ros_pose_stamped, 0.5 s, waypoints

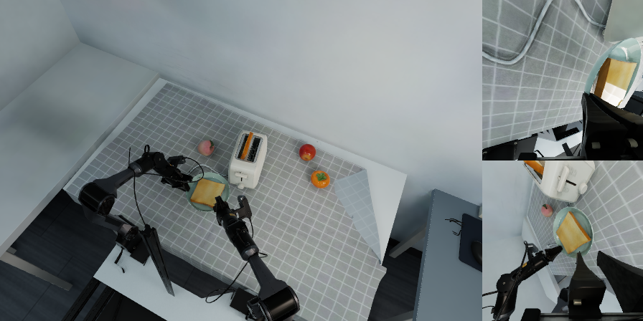R 213 -10 203, 43 58 -69, -41 -55 -72, 29. L 257 178 124, 12 -43 -90, 26 -86 44, 4. Camera -205 -317 1367, 47 24 -85, 46 -89 0
right_pose: {position: {x: 0.2126, y: -0.0105, z: 0.2032}, orientation: {x: -0.873, y: 0.289, z: -0.123, w: 0.374}}
right_gripper: {position: 0.0293}
left_pose: {position: {x: 0.2573, y: 0.1782, z: 0.1244}, orientation: {x: 0.963, y: 0.141, z: 0.031, w: 0.226}}
left_gripper: {position: 0.0035}

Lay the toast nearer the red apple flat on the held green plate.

right_pose: {position: {x: 0.2114, y: -0.0111, z: 0.2063}, orientation: {x: -0.873, y: 0.289, z: -0.121, w: 0.374}}
right_gripper: {position: 0.0305}
left_pose: {position: {x: 0.2558, y: 0.1778, z: 0.0865}, orientation: {x: 0.963, y: 0.140, z: 0.030, w: 0.226}}
left_gripper: {position: 0.0000}
